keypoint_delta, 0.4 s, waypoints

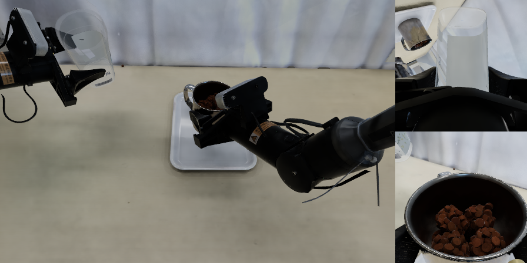R 39 356 387, -53 29 79, 83 -2 56, 79. L -200 290 452, 73 22 64, -49 -48 72, 67. Camera 492, 2 74 67, 100 -3 0

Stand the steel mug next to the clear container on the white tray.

R504524500537507523472510476 L470537501507571466480495520
